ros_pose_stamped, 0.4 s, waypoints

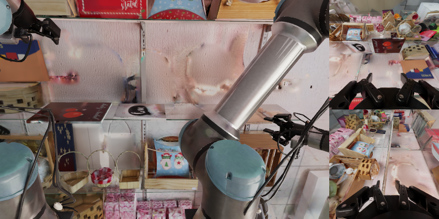R 464 -560 19, 83 55 -11, 3 15 99, 52. L 373 291 361, 83 1 -55, 0 100 2, 88. Camera -342 -67 418, 93 -5 -38, -4 -100 2
right_pose: {position: {x: 0.4643, y: -0.5601, z: 0.0194}, orientation: {x: 0.318, y: 0.673, z: 0.570, w: 0.349}}
right_gripper: {position: 0.0521}
left_pose: {position: {x: 0.3727, y: 0.2909, z: 0.3610}, orientation: {x: 0.003, y: 0.881, z: 0.007, w: 0.472}}
left_gripper: {position: 0.0876}

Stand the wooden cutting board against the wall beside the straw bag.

right_pose: {position: {x: 0.4711, y: -0.5680, z: 0.0051}, orientation: {x: 0.347, y: 0.620, z: 0.612, w: 0.348}}
